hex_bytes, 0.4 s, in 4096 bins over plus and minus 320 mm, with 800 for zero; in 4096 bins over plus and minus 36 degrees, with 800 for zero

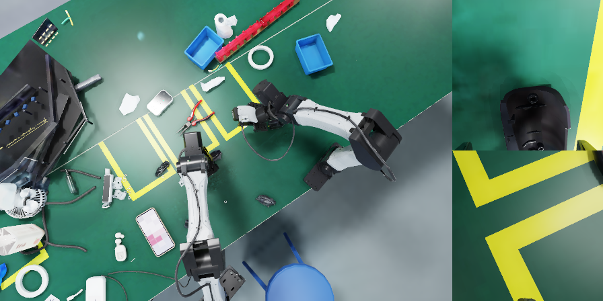R 68 942 235, -66 74 -14, -18 3 98, 0. L -54 979 102, 16 98 15, -55 -4 83, 47. Camera 1025, 1 99 15, 100 -1 0

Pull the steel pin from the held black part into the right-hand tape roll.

78D9557A174D5609C0FFF92877075C8498E6907667
